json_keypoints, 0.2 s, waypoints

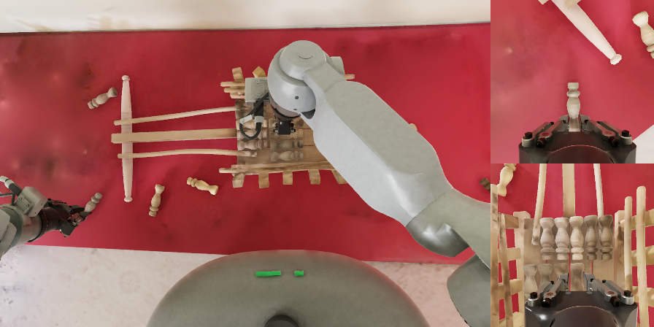R 484 16 67, -1 14 -99, 100 4 -1, 22. L 282 478 14, 11 -9 -99, -60 -80 0, 14. Camera 301 -5 903, 11 11 -99, 1 -99 -11
{"right": {"points": [484.8, -0.9, 185.4, 462.5, 15.2, 66.8, 504.6, 16.7, 66.5]}, "left": {"points": [268.2, 488.9, 133.2, 271.5, 464.8, 14.5, 291.6, 491.8, 14.3]}}

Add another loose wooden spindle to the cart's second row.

{"right": {"points": [485.7, -4.6, 208.8, 464.0, 10.2, 89.9, 506.0, 12.4, 89.9]}, "left": {"points": [269.3, 487.3, 158.3, 275.3, 468.6, 39.5, 287.5, 484.4, 39.3]}}
